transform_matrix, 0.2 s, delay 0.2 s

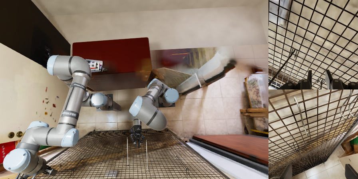R 405 -518 1595, 41 -19 -89, -40 -92 1, 88. L 388 -9 1241, 90 -7 42, 24 89 -38, 27. Camera 151 -21 2401, -20 1 -98, 6 100 0
right matrix: 0.822 -0.398 0.407 0.405 -0.350 -0.917 -0.189 -0.518 0.449 0.013 -0.894 1.595; gripper: 0.088
left matrix: 0.353 0.243 0.903 0.388 -0.446 0.893 -0.066 -0.009 -0.823 -0.379 0.424 1.241; gripper: 0.027

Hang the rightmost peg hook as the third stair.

right matrix: 0.822 -0.399 0.407 0.405 -0.351 -0.917 -0.190 -0.518 0.448 0.013 -0.894 1.595
left matrix: 0.151 0.242 0.959 0.395 -0.612 0.784 -0.101 0.028 -0.776 -0.572 0.266 1.239; gripper: 0.026
